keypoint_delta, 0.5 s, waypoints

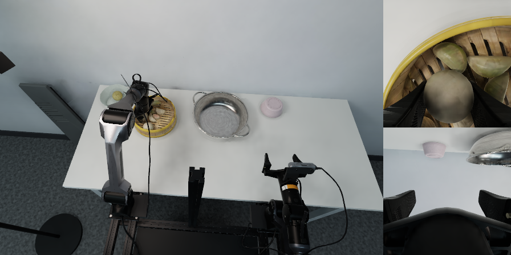R 352 794 346, 6 25 97, -100 4 5, 99. L -230 937 624, -12 99 0, 55 7 83, 45. Camera 981, 1 86 52, 100 -1 0

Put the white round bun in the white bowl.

R500500500 L501437486501491527507506537
